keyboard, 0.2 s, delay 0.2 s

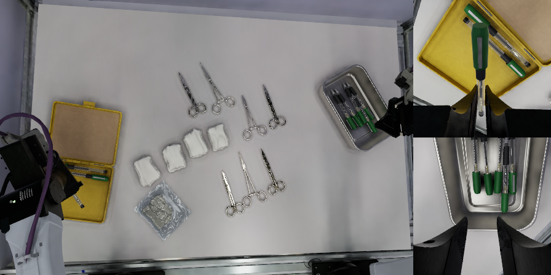R 580 732 128, -24 91 33, 88 7 46, 36. L -240 750 -40, -22 96 17, 83 9 55, 7. Camera 850, 13 99 10, 99 -13 0

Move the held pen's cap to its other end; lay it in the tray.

R> a22 r8 s5 k2 q1 j3 L> d2 w2 k5 e22 j4 x7
